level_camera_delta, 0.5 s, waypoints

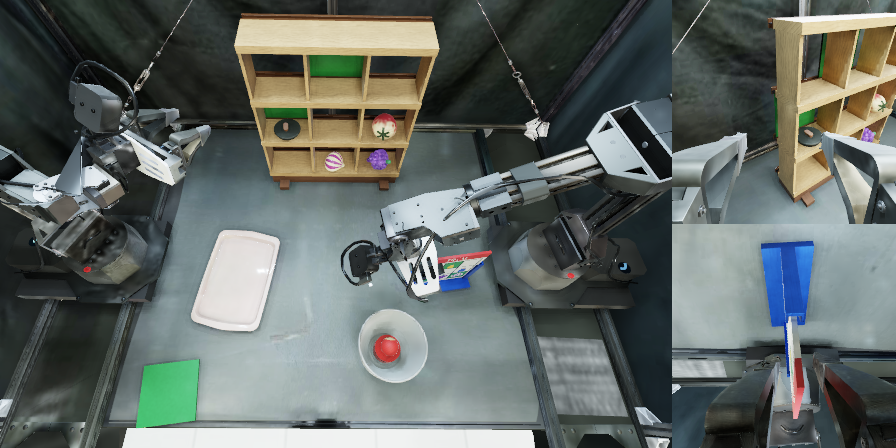R 193 586 217, 46 88 7, -14 0 99, 23. L -241 415 402, 53 18 83, 84 0 -54, 60. Camera 723, 1 89 46, 100 -2 0

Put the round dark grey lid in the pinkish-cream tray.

R485448499501500500501 L556539514490473504484
